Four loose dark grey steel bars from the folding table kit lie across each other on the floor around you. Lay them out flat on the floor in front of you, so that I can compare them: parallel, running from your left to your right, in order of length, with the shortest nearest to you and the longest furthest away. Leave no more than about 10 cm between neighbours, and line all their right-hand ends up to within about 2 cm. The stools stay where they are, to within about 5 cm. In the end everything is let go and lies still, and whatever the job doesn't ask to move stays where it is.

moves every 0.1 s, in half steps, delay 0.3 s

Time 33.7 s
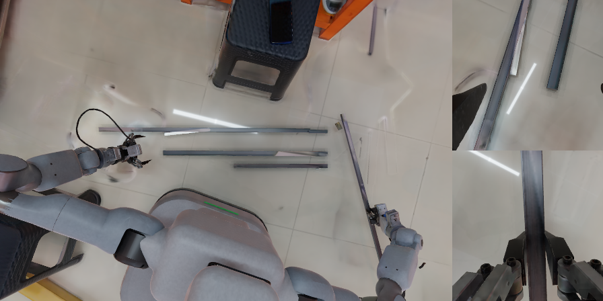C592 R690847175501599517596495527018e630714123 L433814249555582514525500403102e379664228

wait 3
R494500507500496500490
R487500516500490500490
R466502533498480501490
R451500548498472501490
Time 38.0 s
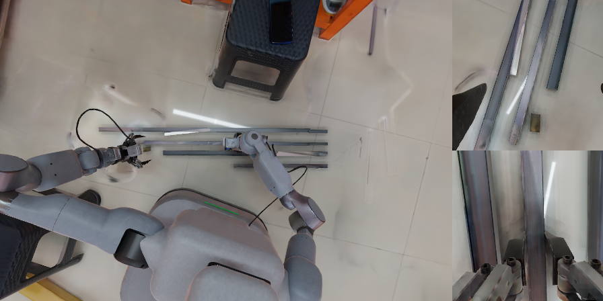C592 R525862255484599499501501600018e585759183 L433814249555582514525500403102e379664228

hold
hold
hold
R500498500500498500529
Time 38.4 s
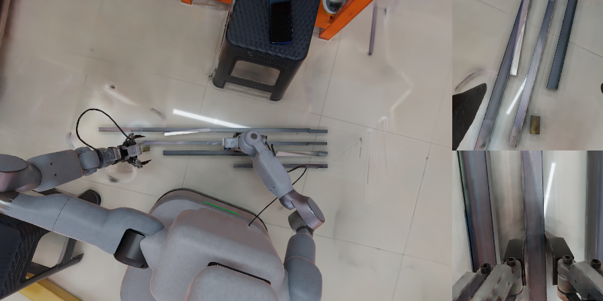C592 R524862255483599499500501600018e585759183 L433814249555582514525500403102e379664228

R500498500500498500529
R502486499500500500524
R502474499500500500508
R510440503
R517410504
R532386510502498504500
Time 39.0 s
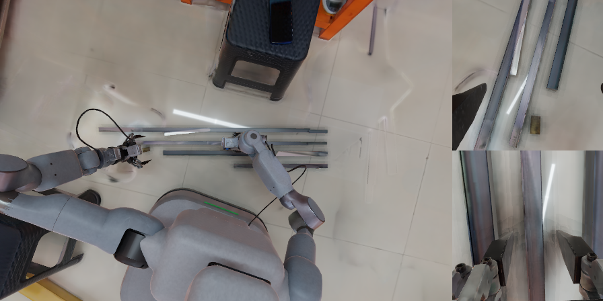C592 R523860255483599499500501600045e586758184 L433814249555582514525500403102e379664228

R544376512502496506500
R564400513503498507500
R568426509501498508500
R589464500499500507500e570458480
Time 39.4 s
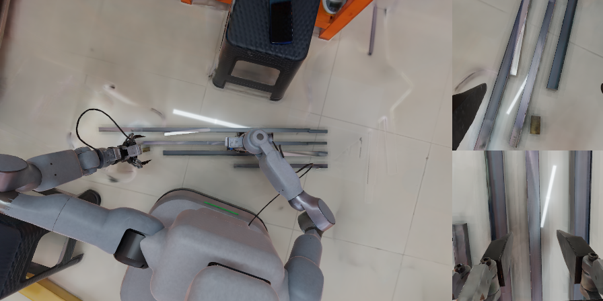C592 R528842255482598498499502600045e595754183 L433814249555582514525500403102e379664228

R595486500500502506500e567456475
R598500497501504502500
R584502494499504503500
R557502496
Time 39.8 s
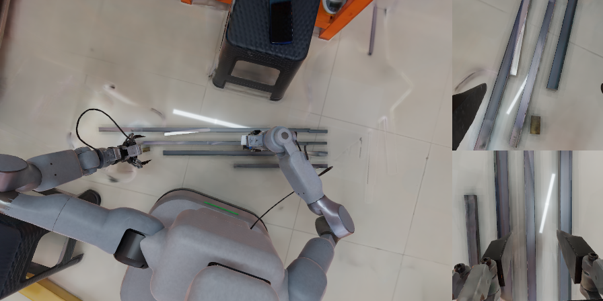C592 R543829256476597498497501600045e607747180 L433814249555582514525500403102e379664228

R539504495499502503500e529474492
R515502494e522478500
R516504498
hold
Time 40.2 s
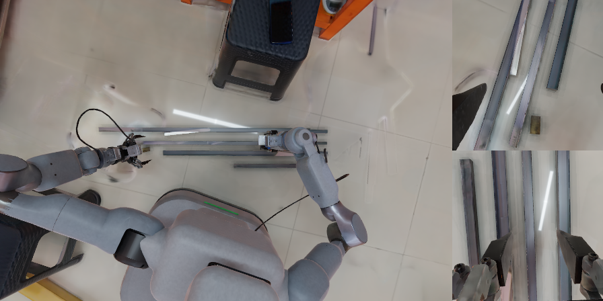C592 R557829256474597499499501600045e615742175 L433814249555582514525500403102e379664228

R500502496
hold
hold
hold
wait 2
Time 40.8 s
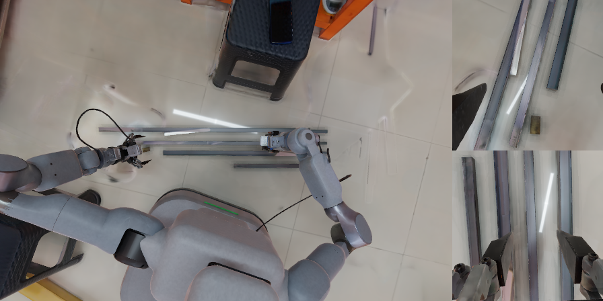C592 R559829255474596499499501600045e617740175 L433814249555582514525500403102e379664228

hold
hold
hold
hold
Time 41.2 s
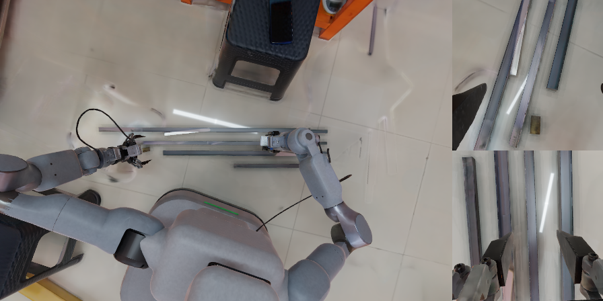C592 R559829255474596499499501600045e617740175 L433814249555582514525500403102e379664228

hold
hold
hold
hold
